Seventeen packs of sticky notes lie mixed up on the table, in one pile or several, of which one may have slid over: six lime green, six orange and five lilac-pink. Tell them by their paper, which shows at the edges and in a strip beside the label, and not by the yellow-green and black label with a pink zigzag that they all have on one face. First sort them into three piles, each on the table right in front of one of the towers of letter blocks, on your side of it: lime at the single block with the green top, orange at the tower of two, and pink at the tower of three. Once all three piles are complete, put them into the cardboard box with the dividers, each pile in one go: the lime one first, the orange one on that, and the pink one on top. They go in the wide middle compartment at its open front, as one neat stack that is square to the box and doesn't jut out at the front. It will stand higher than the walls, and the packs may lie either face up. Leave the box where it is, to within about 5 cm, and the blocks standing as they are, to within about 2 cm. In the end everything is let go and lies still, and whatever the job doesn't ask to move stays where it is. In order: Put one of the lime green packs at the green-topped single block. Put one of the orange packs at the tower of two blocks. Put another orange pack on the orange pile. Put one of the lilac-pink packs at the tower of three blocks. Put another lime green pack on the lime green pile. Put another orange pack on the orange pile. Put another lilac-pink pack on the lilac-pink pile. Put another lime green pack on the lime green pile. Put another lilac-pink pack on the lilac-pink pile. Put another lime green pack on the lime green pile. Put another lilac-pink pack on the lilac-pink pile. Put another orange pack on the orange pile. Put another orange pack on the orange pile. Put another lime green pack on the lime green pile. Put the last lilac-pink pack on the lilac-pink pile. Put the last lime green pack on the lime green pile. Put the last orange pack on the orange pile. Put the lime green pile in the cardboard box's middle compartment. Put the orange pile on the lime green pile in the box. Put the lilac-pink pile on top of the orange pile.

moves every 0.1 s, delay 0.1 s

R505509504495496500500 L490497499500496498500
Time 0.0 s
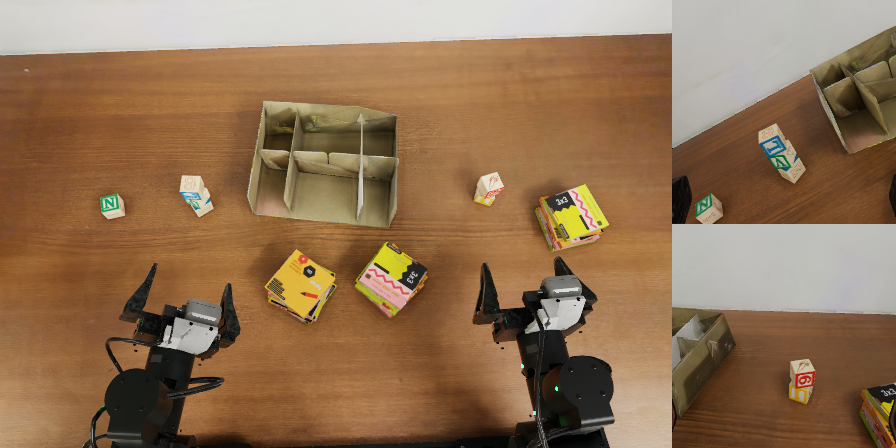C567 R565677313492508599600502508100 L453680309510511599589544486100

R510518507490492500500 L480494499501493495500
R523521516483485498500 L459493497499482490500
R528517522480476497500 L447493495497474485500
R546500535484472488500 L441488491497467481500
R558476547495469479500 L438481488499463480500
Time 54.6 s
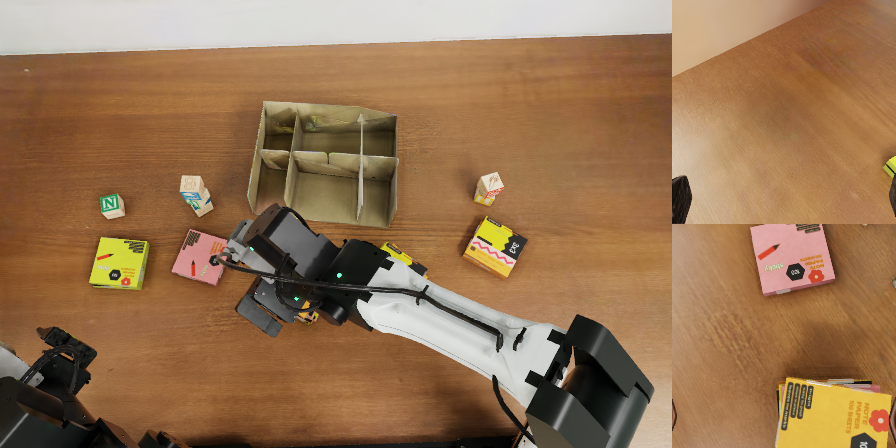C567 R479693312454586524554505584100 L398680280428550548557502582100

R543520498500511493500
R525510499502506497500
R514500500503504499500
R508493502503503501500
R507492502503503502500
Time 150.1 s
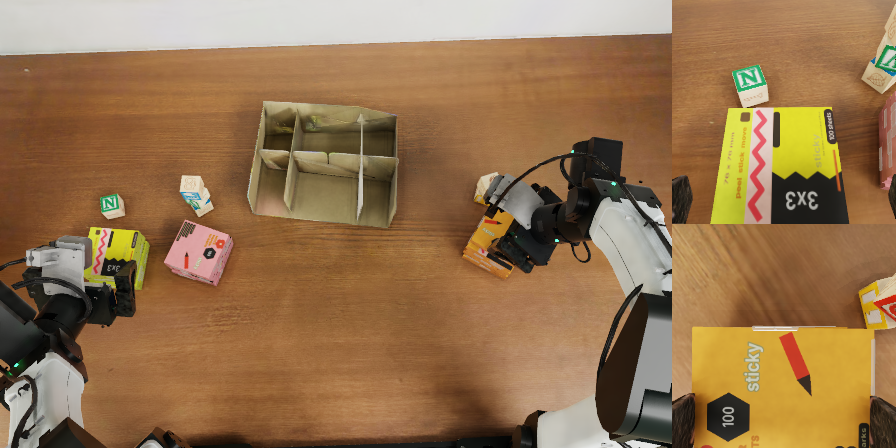C567 R568706335465590524557500582078 L413700320506557582600501491100

R498502494499499503490
R498502495
R498501496
R499501498
R500500499
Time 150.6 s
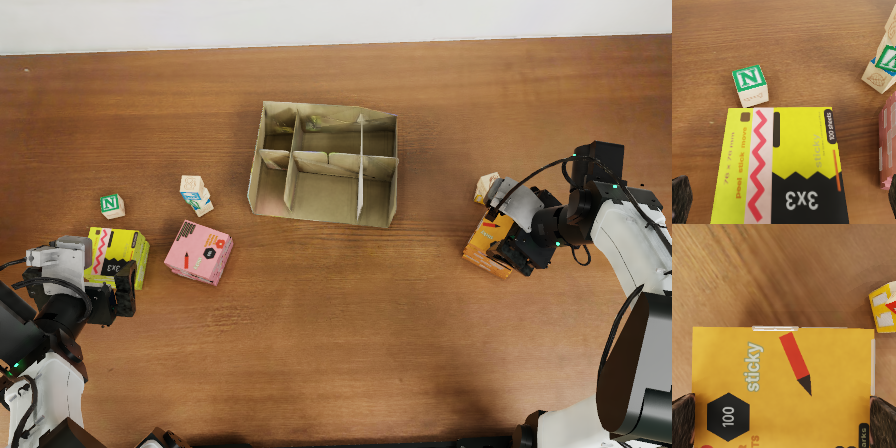C567 R568707334462589524556502583078 L413700320506557582600501491100

hold
hold
R501500499500500500514 L504518497497500498500
R501500499500500500509 L508535494495501495500
R501485505503500500519 L508551493494500494500
R501471510505500499513 L507558493494500495500
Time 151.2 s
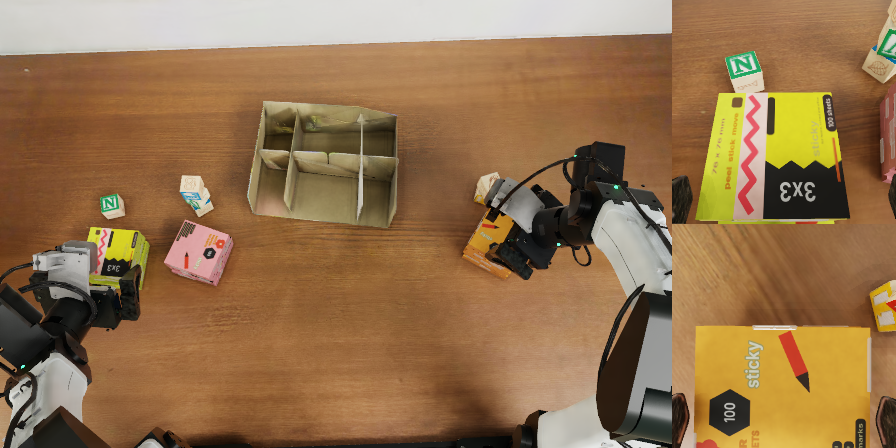C567 R568707333462589523556503583091 L414706319507558581600500491100

R515456503507509498507 L501545500497500498500
R530442499510518497500 L501547497495499496500
R543449486508531498500 L496521504500499500500
R549465480504540499500 L493505507503500502500
R551483474499545500500 L495501504
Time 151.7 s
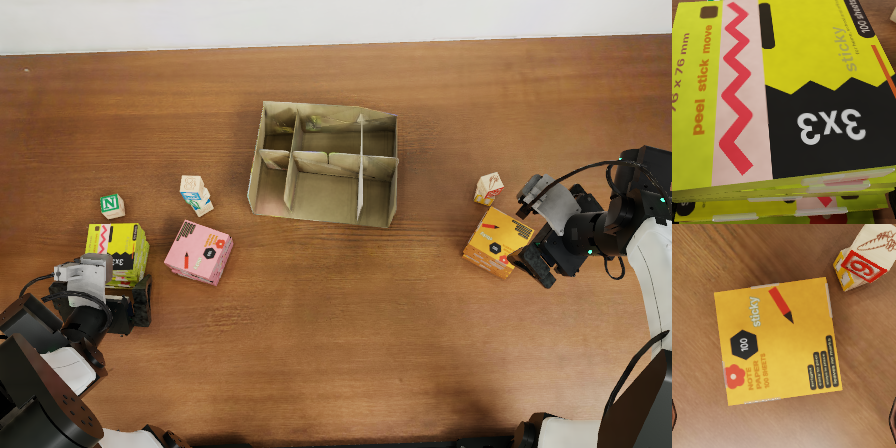C567 R577694328467588534572500569100 L413719320507558581600500491100

R552494471496548501500 L497502503
R554495473497549501500 L499501502
R556493475498550500500 L499501502
R559492475499547499500 L499501503
R561492473499545499500 L499501503
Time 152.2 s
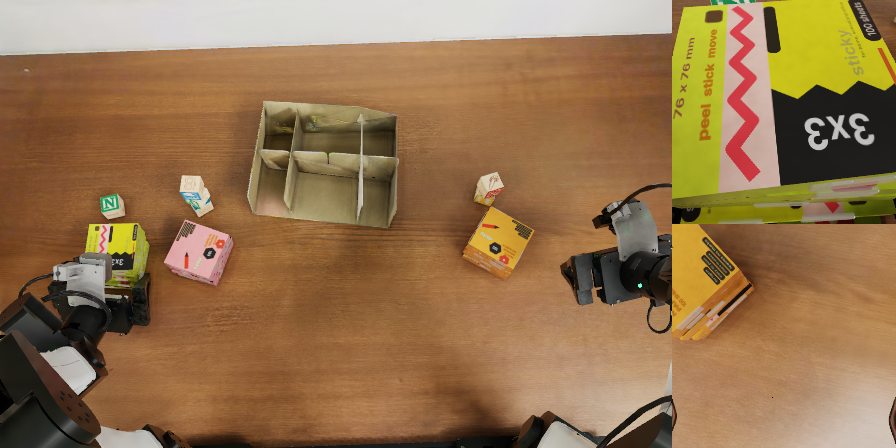C567 R599691316490589544599504515100 L413719321507557582600501491100

R552493477499533498500 L499500502
R540493481500521497500 L499499502
R524493491501511497500 L499498503
R515493498501505496500 L499498502
R509493502501502497500 L499498502
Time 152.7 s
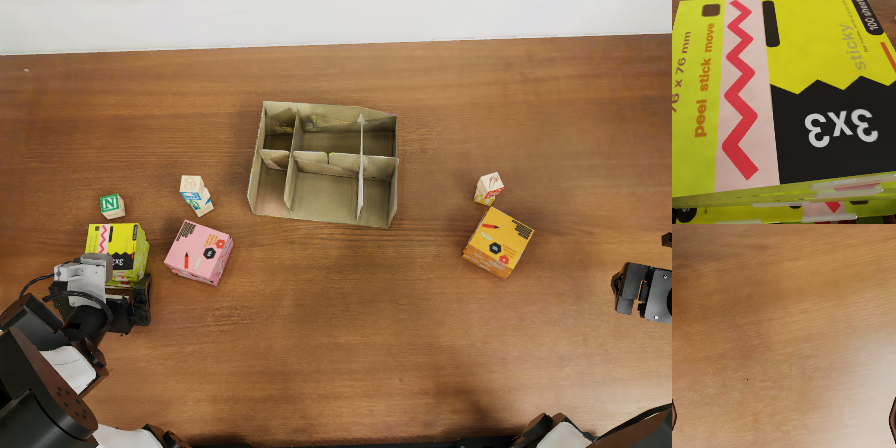C567 R614690307504590544598505480100 L413720321507557582600500491100

R508493503501502497500 L499498502
R508493503501502497500 L498498502
R508493503501502497500 L498498502
R507493503501501497500 L499499502
R507493503501501497500 L499499501
R506495503
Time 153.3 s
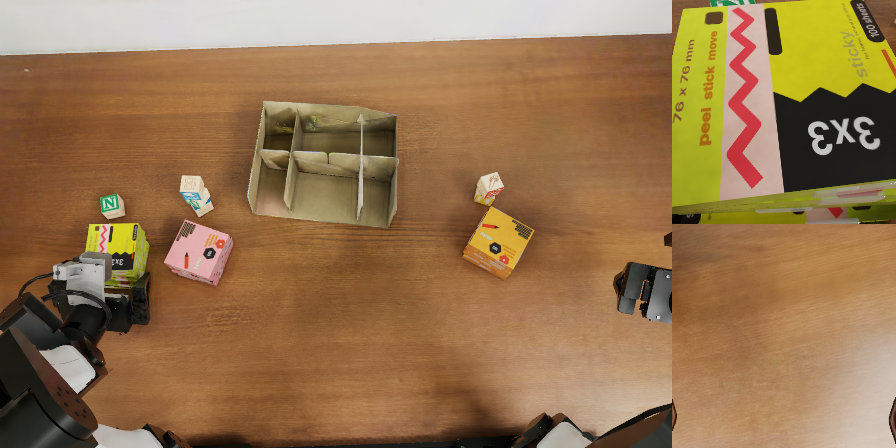C567 R615689307506590544598504479100 L412719321507557582600501491100

R503497501
hold
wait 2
L499492502501498502500
L497484505502497503500
L496479505502495503500
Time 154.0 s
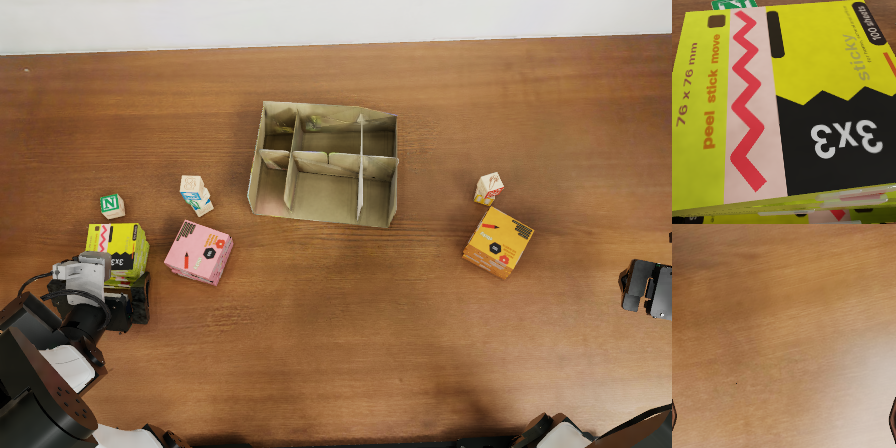C567 R616689308508589544598502478100 L412718322506556582600501491100

L497477505501493502500
L497480505501493502500
L496481505500493502500
L497491502498494500489
L498498500498496500489
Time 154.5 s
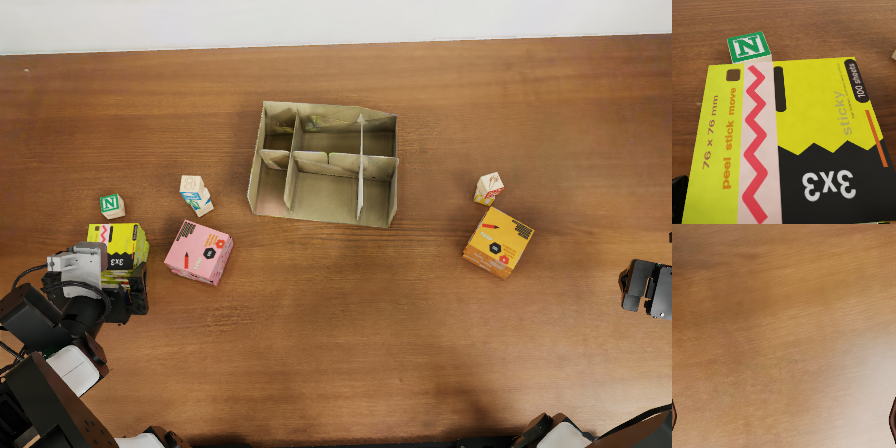C567 R616689308508589544598502478100 L413713323502556583600502496097

L498500500499497500485
L498500499499498501490
L499499500499498501482
L499499500499498501486
L498497499500499502489
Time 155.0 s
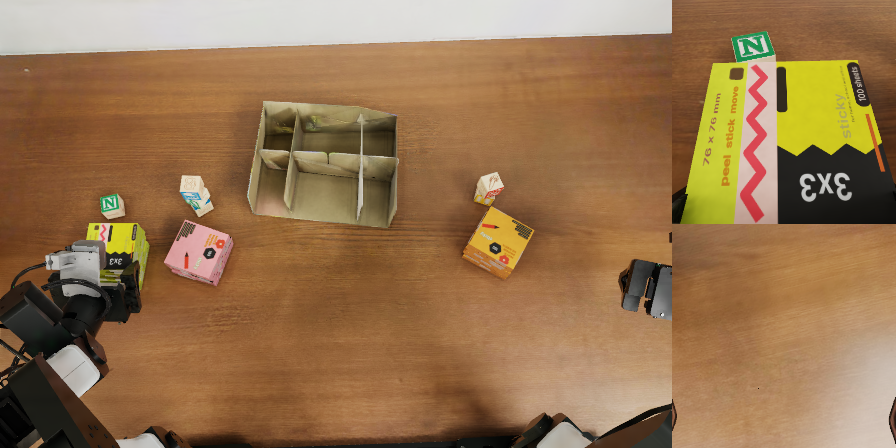C567 R616689308508589544598502478100 L412712323501557582600501498078

L497495499500500502489
L497496497500501502489
L497497495500503502490
L498498495500503501490
L499499494500503501490
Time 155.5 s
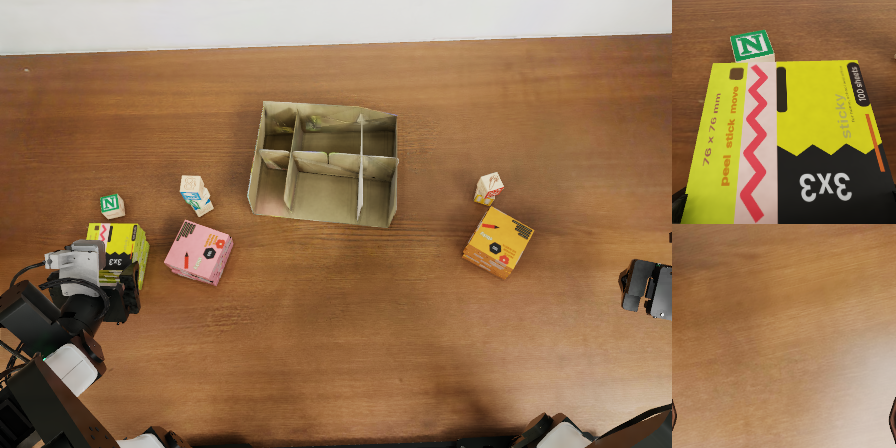C567 R616689308508589544598502478100 L412712323503557582600501496078

L499499495
L499499496
L499499497
L499499497
L499499497
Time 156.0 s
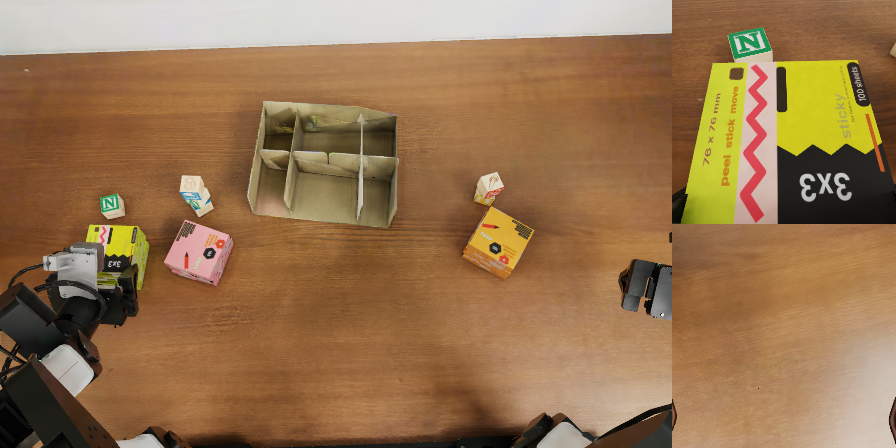C567 R616689308508589544598502478100 L412712322504557582600501494078

L499499497
L499499498
hold
hold
hold
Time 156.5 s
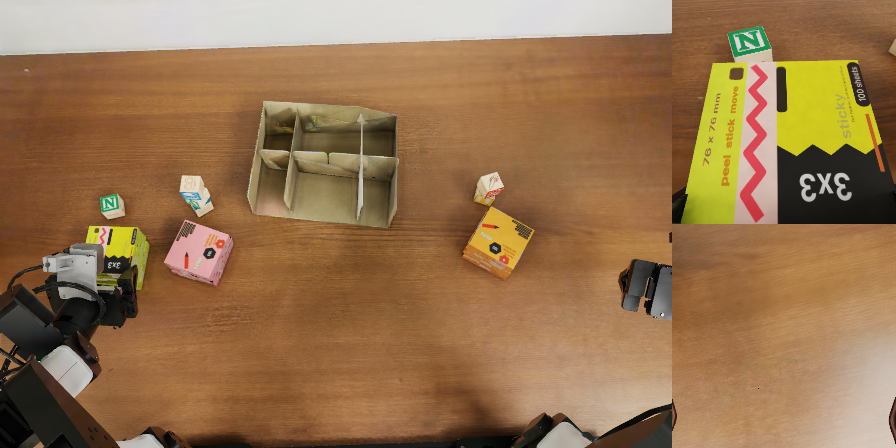C567 R616689308508589544598502478100 L412712322504558582600501494078

L500500499501500500514
L500500499501500500509
L501500500501500500519
L502499500501501500512
L504507499499501499507
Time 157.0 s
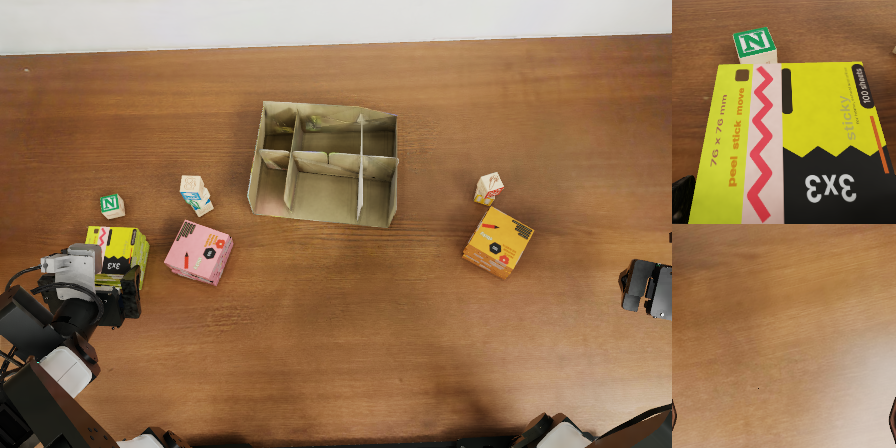C567 R616689308508589544598502478100 L411712322503557582600502495100

L505513497498502498500
L505519497498502498500
L506524496497503497500
L506526496497502496500
L506524496498502497500
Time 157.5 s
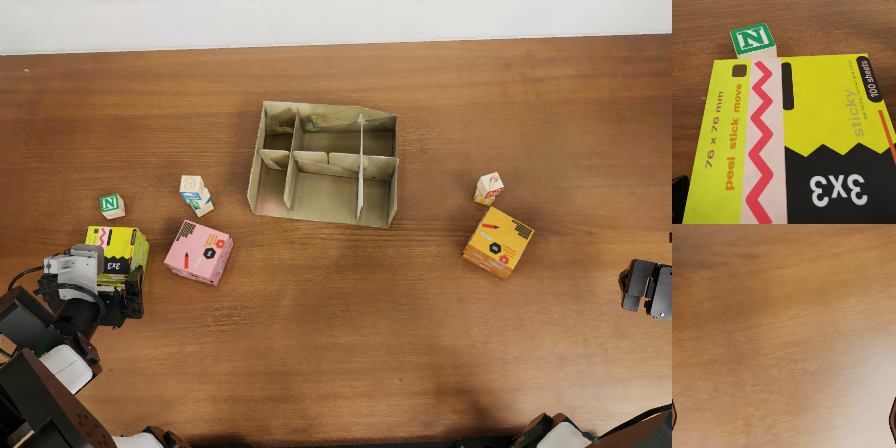C567 R616689308508589544598502478100 L411715322504556583600503493100

L505518497498502497500
L504513497498501498500
L503509497
L503509497
L504510496498500497500
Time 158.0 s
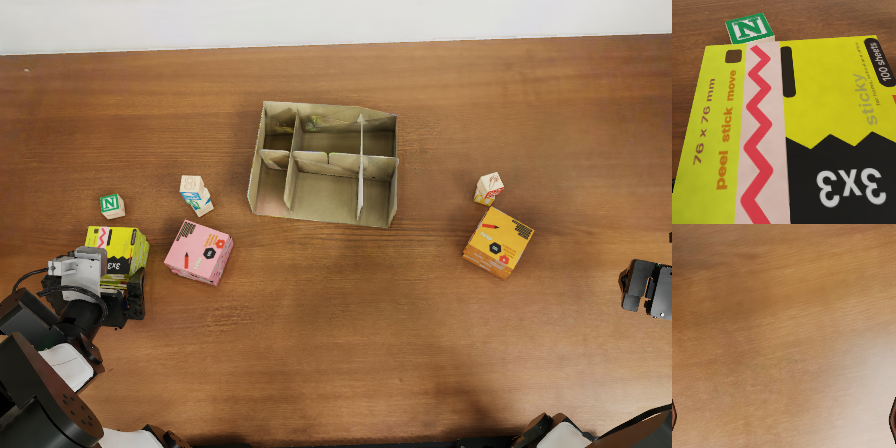C567 R616689308508589544598502478100 L411717323505556583600504492100

L505510496498500497500
L505510496497500497500
L504509496498500497500
L502505498
L502503499
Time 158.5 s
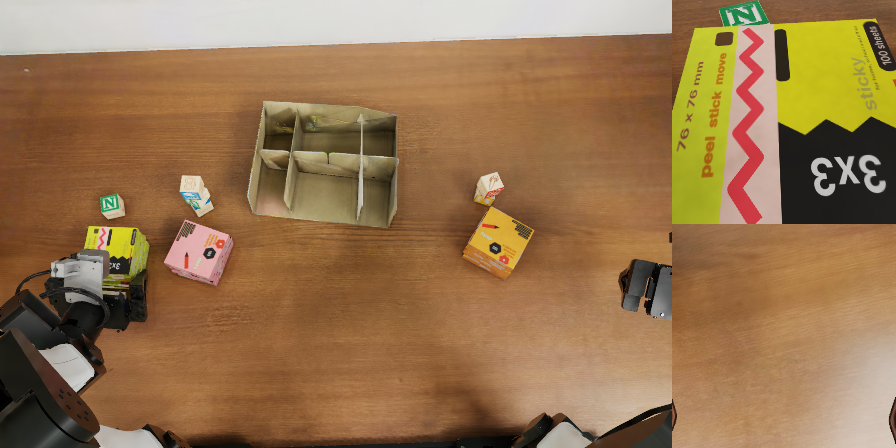C567 R616689308508589544598502478100 L412719322506557582600502492100

hold
hold
hold
hold
hold
L501504499499500499489
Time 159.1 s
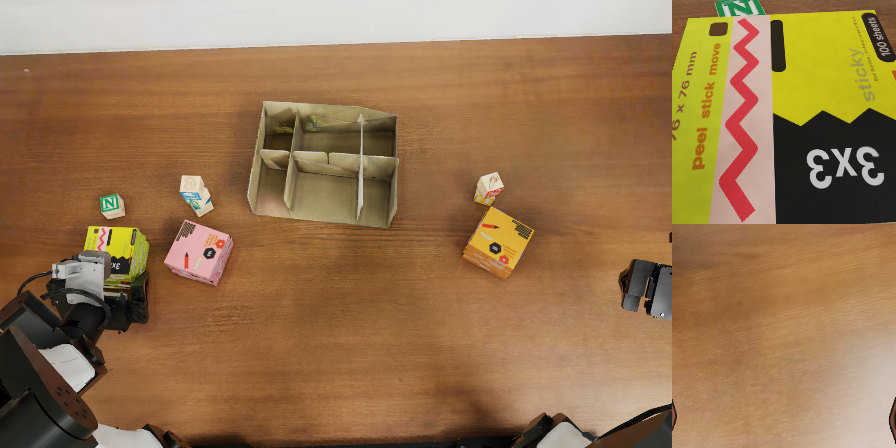C567 R616689308508589544598502478100 L412719322506557582600502491100

L502508498498500498489
L501506499499500499485
L499501501501500501490
L500502500500500500460
L499502499499500500460
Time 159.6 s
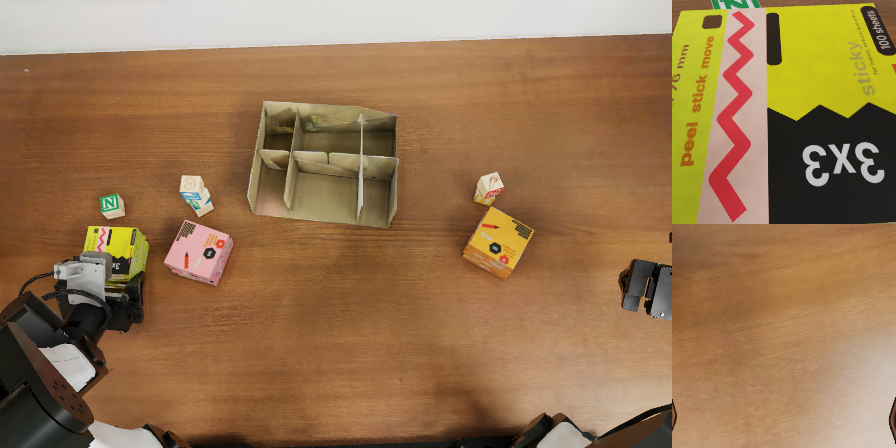C567 R616689308508589544598502478100 L412720322507556582600501491079

L496486500501500502460
L494468501503500504460
L495462498502499503460
L494458499502500503490
L491464505504500505490
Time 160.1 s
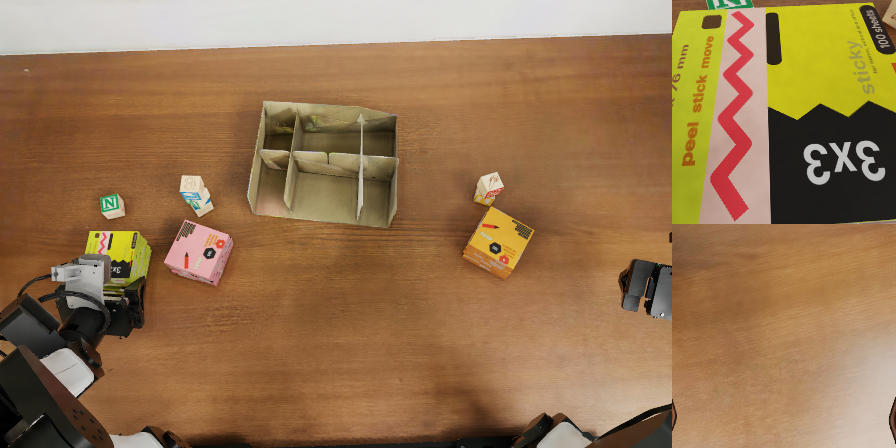C567 R616689308508589544598502478100 L415717318509561579600496492078

L487469511507501507490
L485473514508501508490
L486475513507501507490
L487476513507502507490
L487475513507502507490
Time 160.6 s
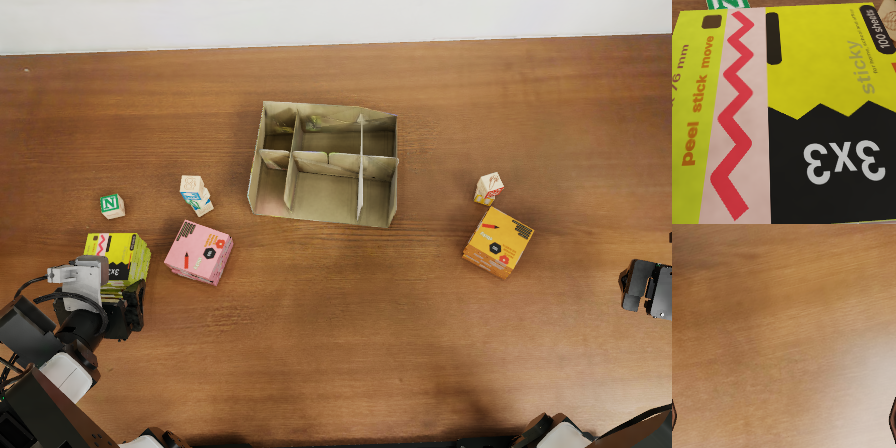C567 R616689308508589544598502478100 L414714317509561578600495493078

L489479511507501507490
L495486507504501504490
L500495503
L500498502
L501498501
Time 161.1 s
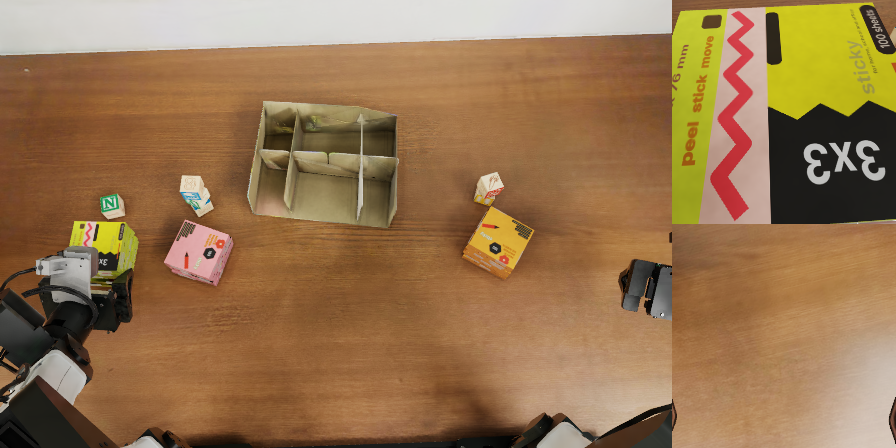C567 R616689308508589544598502478100 L411709320506558581600501492078

hold
hold
hold
hold
L497481504504500503490
L493463507507500507490
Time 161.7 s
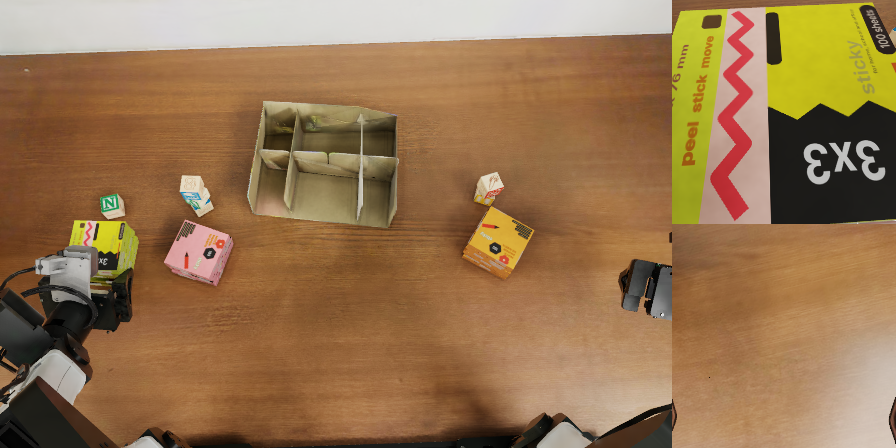C567 R616689308508589544598502478100 L412709320506558582600501492078

L492435510510500509490
L494419511510501510490
L519436507505499503490
L543459504499497497490
L562495504493494492490
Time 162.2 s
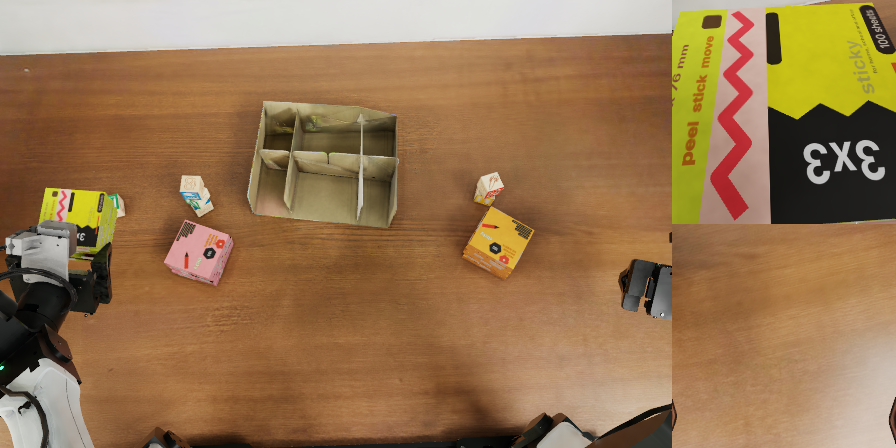C567 R616689308508589544598502478100 L418681323505549587599511488078

L561515507490490491490
L558526510490487493490
L554532512489484494490
L552525514493482497490
L550518516495481499490
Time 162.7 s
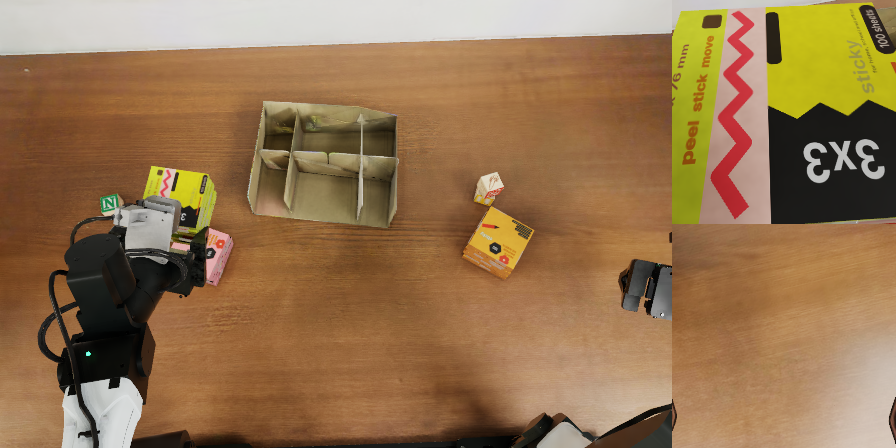C567 R616689308508589544598502478100 L454681329515552584598504480078

L550515516496481500490
L550507520499481501490
L553493527505482500490
L556487529507483500490
L541515524502485503490
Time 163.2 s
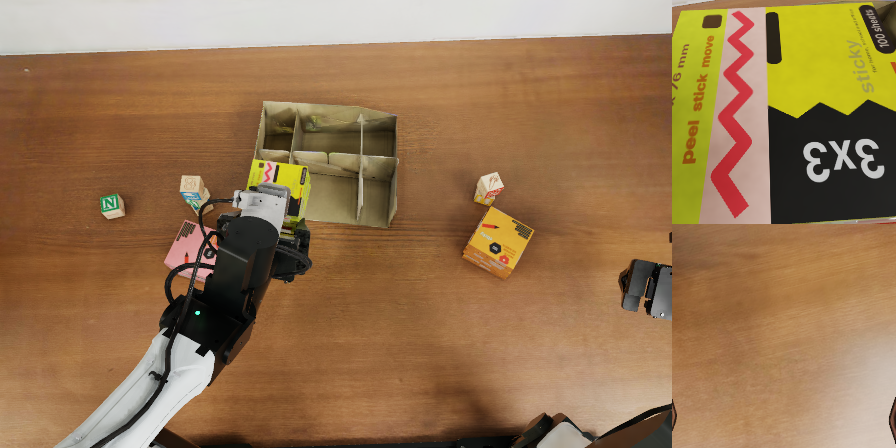C567 R616689308508589544598502478100 L483685333516557581598502480078

L526542520499486506490
L504565521497487508490
L493574524497489508490
L489562526500491506490
L488555524501492504490
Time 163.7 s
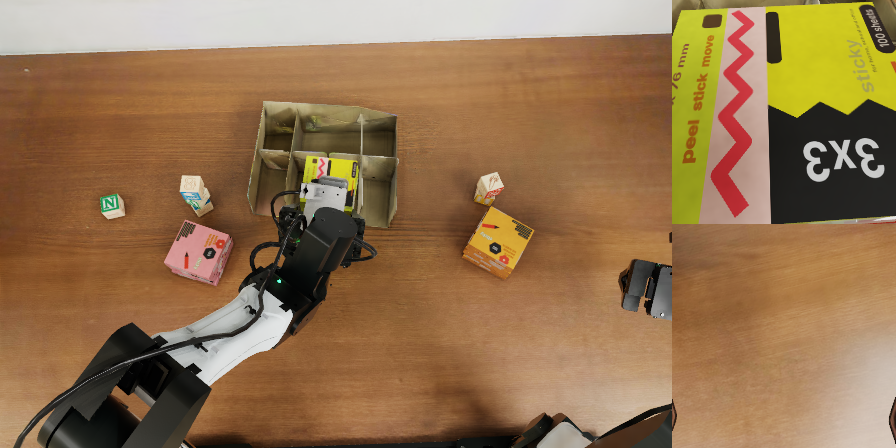C567 R616689308508589544598502478100 L499702343512558580599502483078

L488542518501494503490
L491533514501496503490
L493521509501496503490
L493514507501496502490
L491508505501495503490
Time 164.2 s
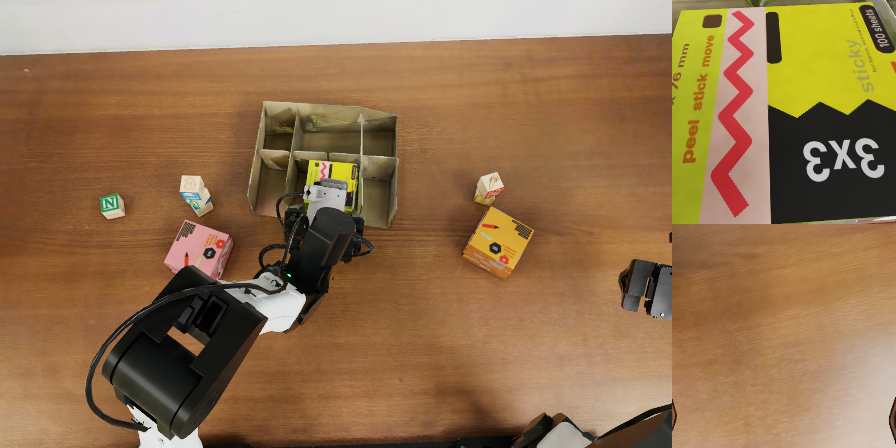C567 R616689308508589544598502478100 L500715348514558580599500483078

L490506505501495503490
L488507504501494504490
L488507504501494504490
L488507503501494504490
L488506503501494504490
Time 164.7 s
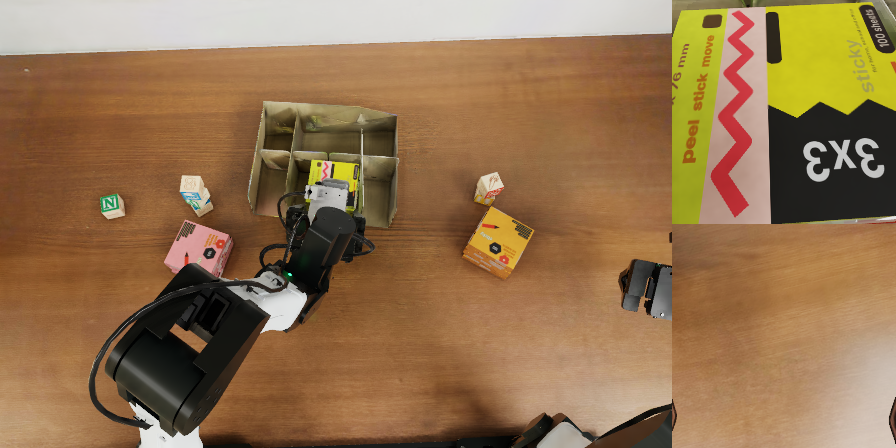C567 R616689308508589544598502478100 L500716348514558580599500483078

L489503503501495503490
L492501503502496502490
L495500502
L498501499
L499502498
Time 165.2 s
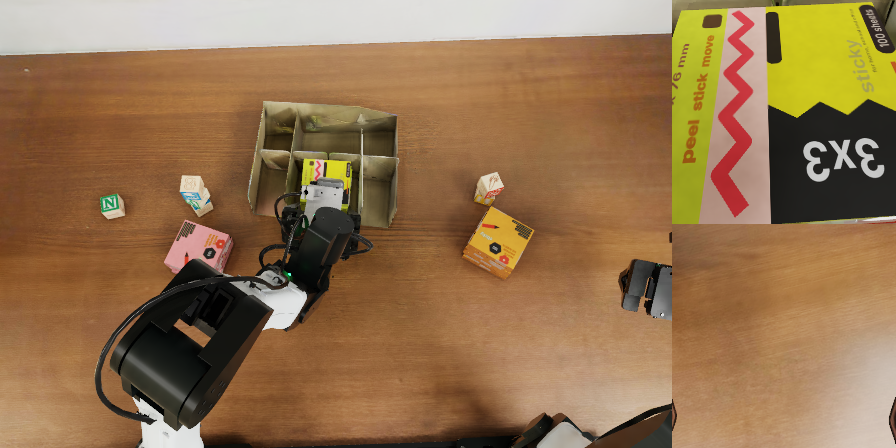C567 R616689308508589544598502478100 L498716350509557582599502488078

L500502498
L501502498
L501502498
L501502498
L500502498
L500502498
L500502498
L500502498
L500502498
L500502498
L500502498
L500502498
L500502498
L499502499
L500502502
L502501505
L501504505
L501505505499501500490
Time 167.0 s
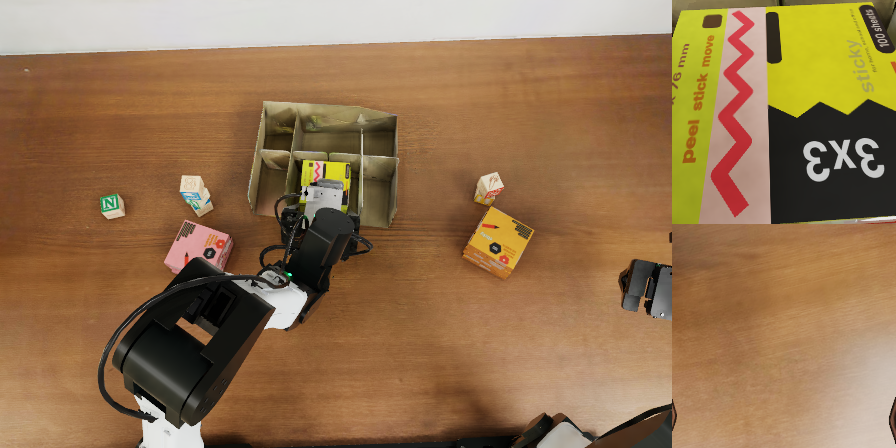C567 R616689308508589544598502478100 L497718349508558581599503488078

L500508503499501500490
L499512501497501501490
L497518496495501502490
L496523492492501504490
L495525491492501504514
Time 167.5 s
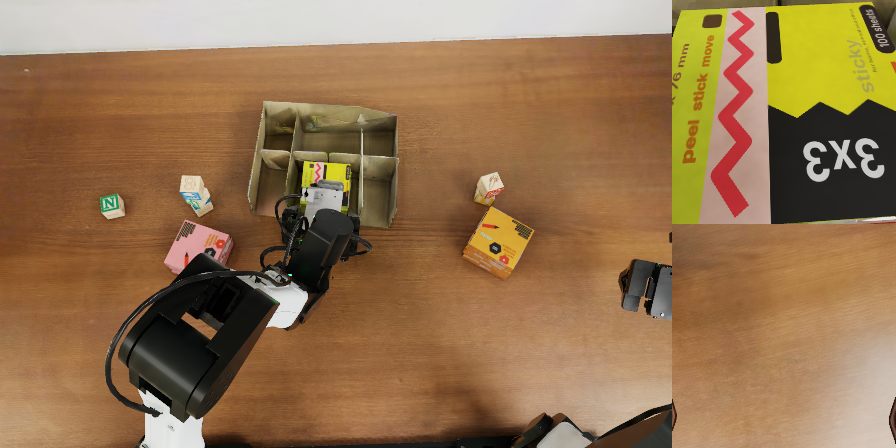C567 R616689308508589544598502478100 L498719350509557581599503488078

L494526490491501505510
L493520481492501504508
L494512472493501504500
L491502459494501503500
L490490450496501502500
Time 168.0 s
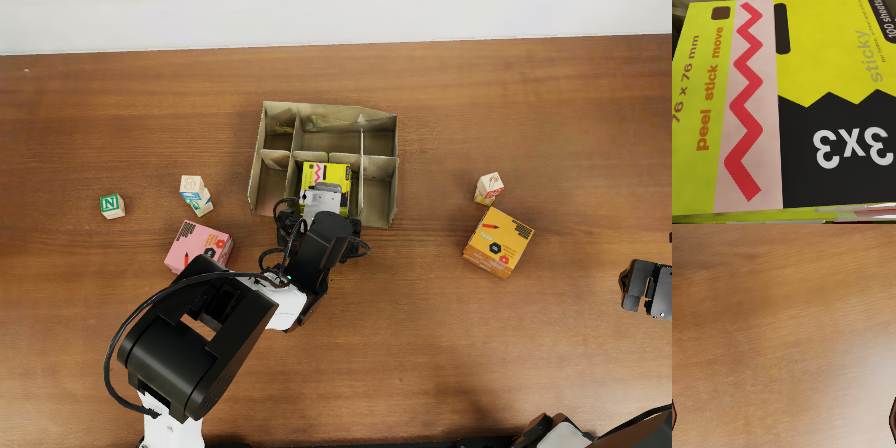C567 R616689308508589544598502478100 L496720347508559581599503488088

L499456468503503497513
L508422492509504492513
L521414500509506492507
L532423496505509495500
L549457485499512500500
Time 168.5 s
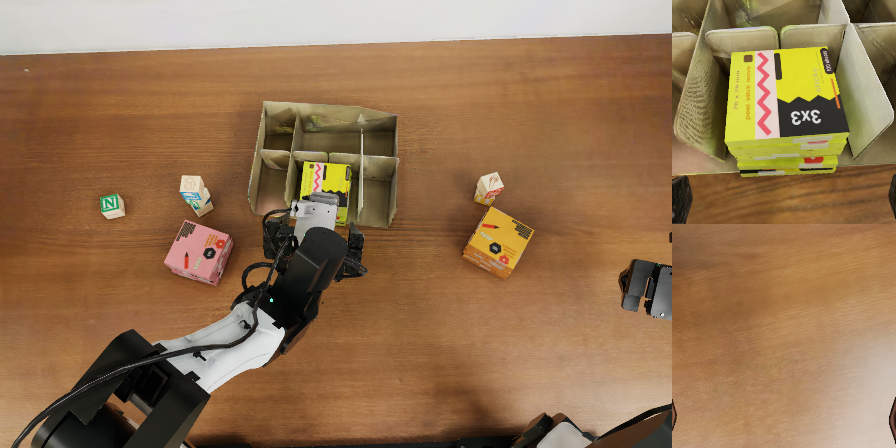C567 R616689308508589544598502478100 L497700337513556582599502483100

L558483476495513504500
L567496474496513503500
L571498478498512502500
L575496485499511500500
L578493491500511498500
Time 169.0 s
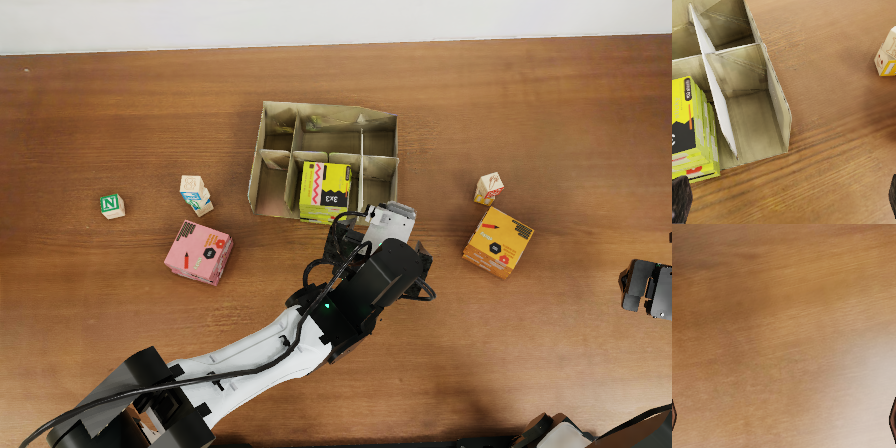C567 R616689308508589544598502478100 L524693328528559576592505462100

L580492498501510497500
L581494501500510498500
L571509501499509500500
L562521499498508501500
L540530497498506502500
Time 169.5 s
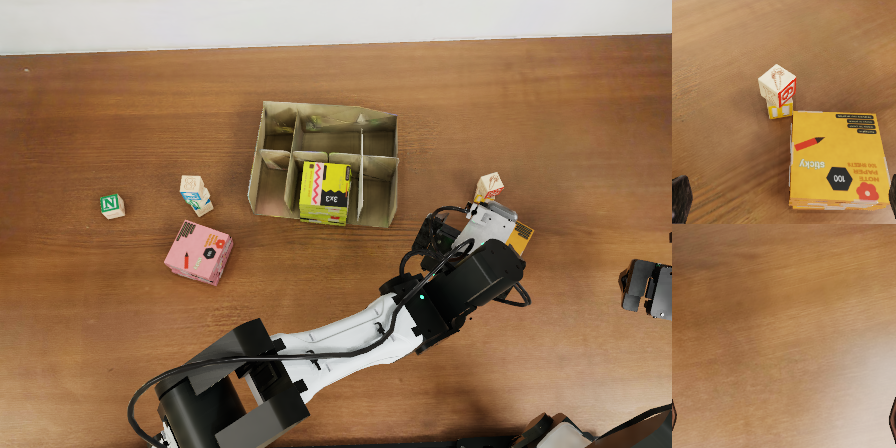C567 R616689308508589544598502478100 L556691328540556572586502450100

L525529497498505501500
L513517497499503501500
L508506498
L507501498
L507501498
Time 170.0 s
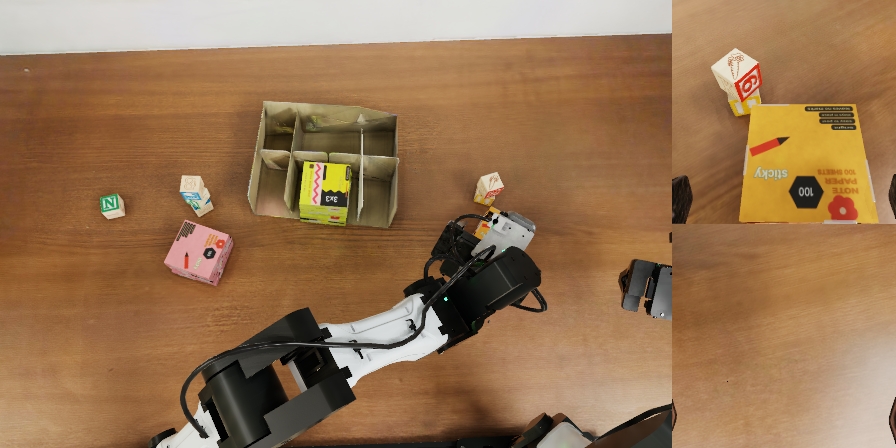C567 R616689308508589544598502478100 L563700328542557571585503447100

L507501498
L507501498
L506502497
L503504496
L501504497
L500502499
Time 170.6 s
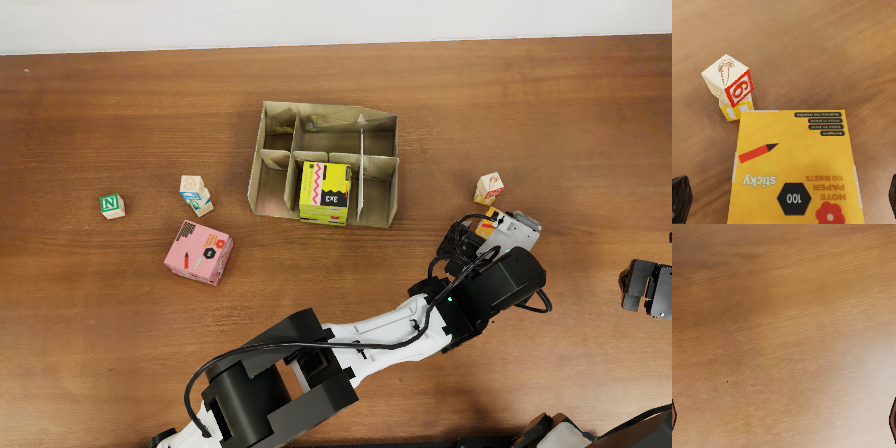C567 R616689308508589544598502478100 L565699328543557570584503446100

hold
hold
hold
L493484502501498498460
L487468504502497496460
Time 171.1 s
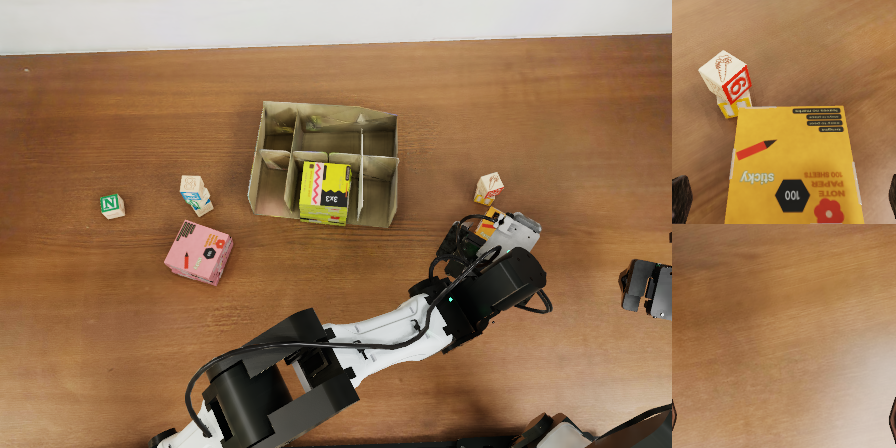C567 R616689308508589544598502478100 L565700327543558569584503446079

L460463504502493496464
L435458503502490496482
L415466506502486496491
L408481510502483497500
L407496510501481498500
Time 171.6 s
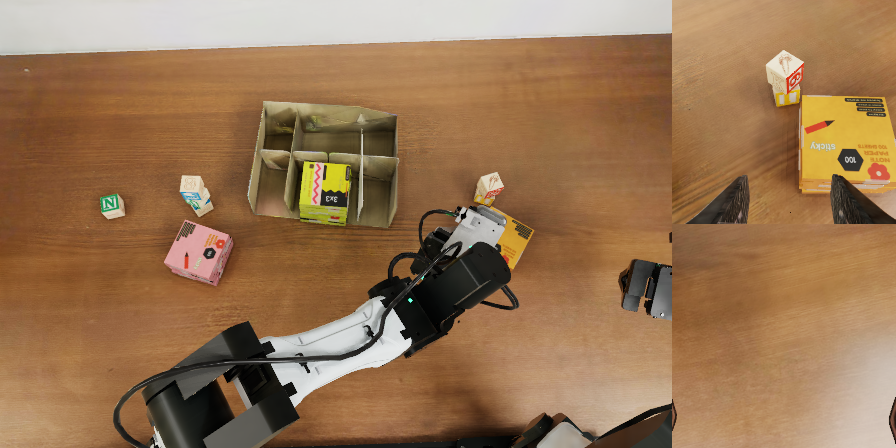C567 R616689308508589544598502478100 L544691328537557573588502453042

L407503508500481499500
L409519505499481501500
L411533503498481503500
L422554502497482505500
L433565502496483505500
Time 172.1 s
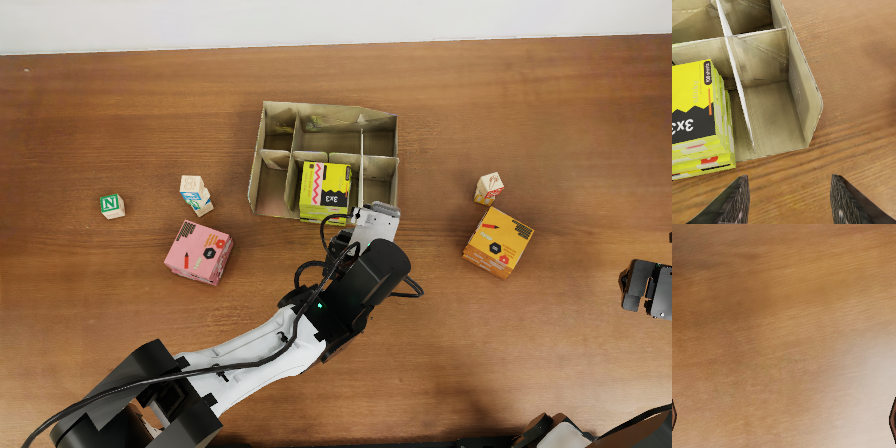C567 R616689308508589544598502478100 L513699331520559578596504472042

L452557510498486503500
L462551515498489502500
L474532517501492499500
L480521515502494499500
L486513507501497499500
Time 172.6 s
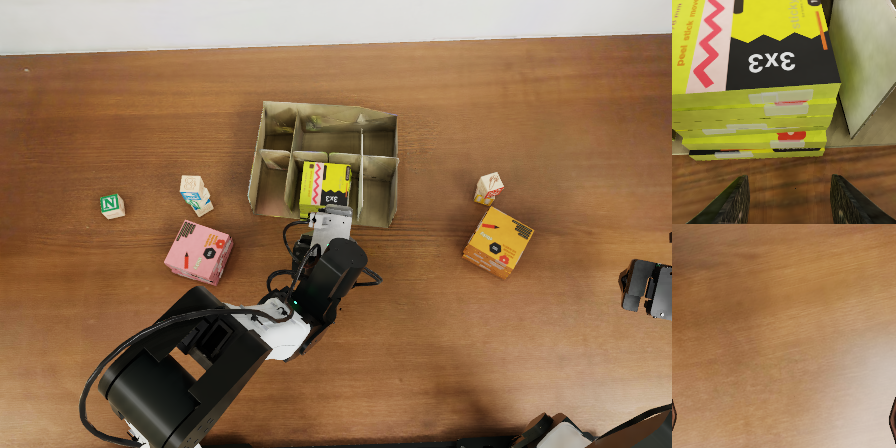C567 R616689308508589544598502478100 L500717339509558581599503486042

L489507503
L491502500
L492502499
L493502499
L492502499
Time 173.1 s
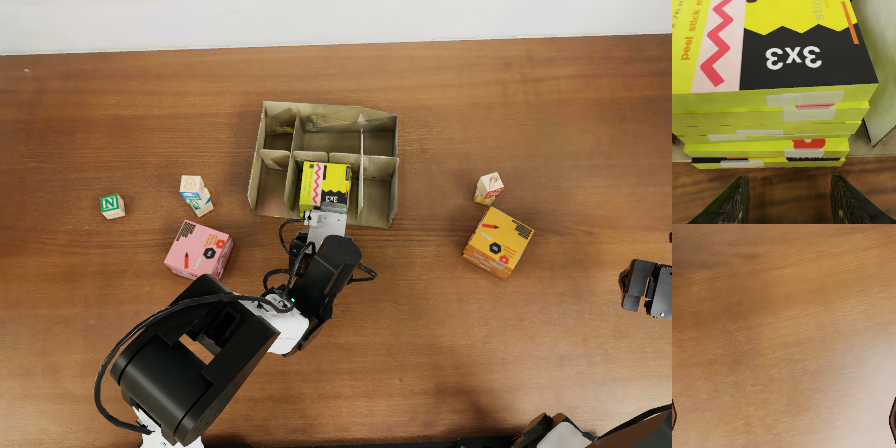C567 R616689308508589544598502478100 L499719340509558581599503487042

L492502499
L492501499
L493502497
L495503496
L496502497
L497500498
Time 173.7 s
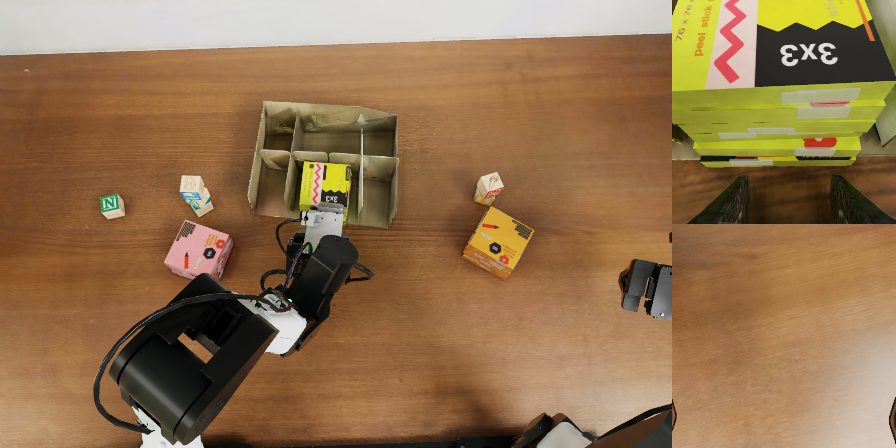C567 R616689308508589544598502478100 L497719340508558581599503488042

L498499499
hold
L500497501
L500497501
L501497501
L501497501
L501497501
L501497501
L501497501
L501497501
L501498501
L501498501
L501498501
L501498501
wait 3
L501498504
L502497508501500499500
L503497511
L504497514
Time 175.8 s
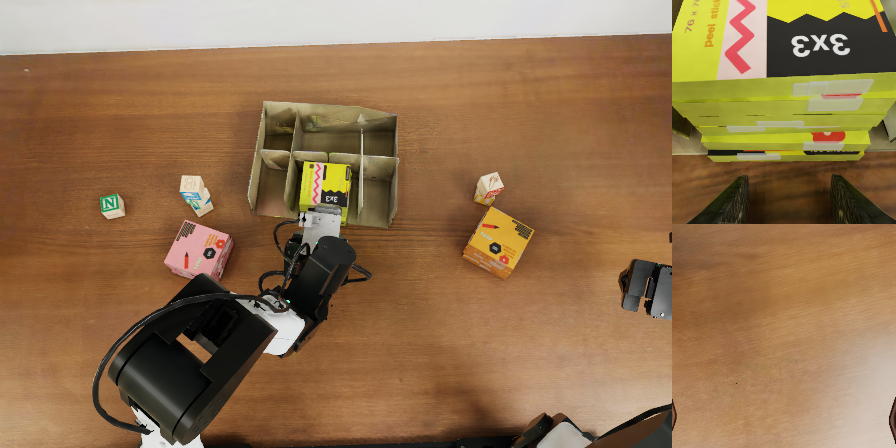C567 R616689308508589544598502478100 L496720340507558581599503489042

L505498514
L504502512
L503505510
L503507510
L502509507
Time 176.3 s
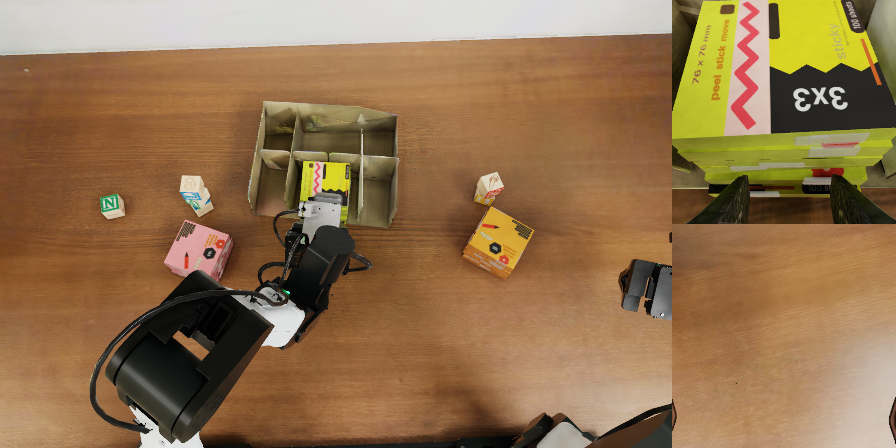C567 R616689308508589544598502478100 L497716344508555583599501489042

L501512504497501502500
L501513503497501502500
L501513503497501502500
L501513502497501502500
L501513502497500502500
L500512500497500502500
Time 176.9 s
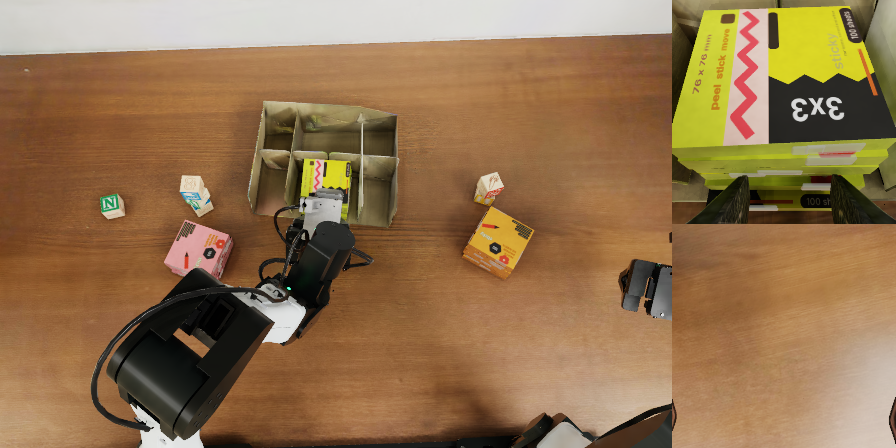C567 R616689308508589544598502478100 L498716346509555583599501489042

L499510499497500502500
L499507498
L498507498
L498507498
L498507498
